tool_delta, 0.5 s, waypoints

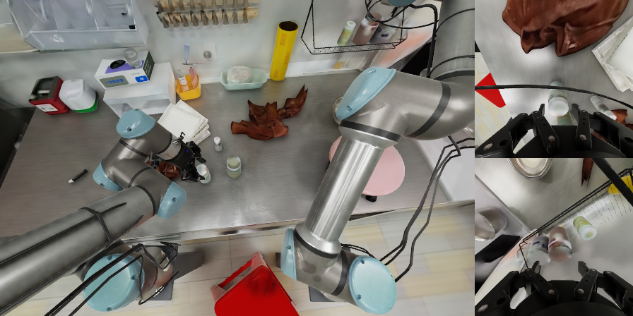R 555 414 840, 28 84 46, -87 2 49, 87. L -132 651 260, 37 93 -1, 1 1 100, 63. Camera 746, 0 90 43, 100 0 0

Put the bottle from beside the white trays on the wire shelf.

R500500500500500500501 L493500468500500500501
